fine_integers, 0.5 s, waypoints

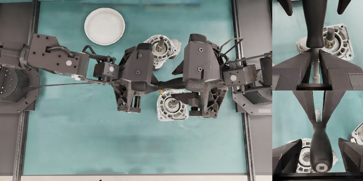R -54 -87 328, 7 60 -80, 100 -10 1, 47. L -50 -48 278, -7 -80 -60, -99 10 -1, 5. Camera -164 13 799, 19 -2 -98, 1 -100 2
-5447,-8717,32795,-19524,-17784,-6632,4744,-5003,-4756,27816,15654,-17401,7969,521

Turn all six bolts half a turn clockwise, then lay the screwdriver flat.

-5358,-8403,32380,-19590,-17795,-6613,4255,-5003,-4756,27813,15654,-17403,7970,0
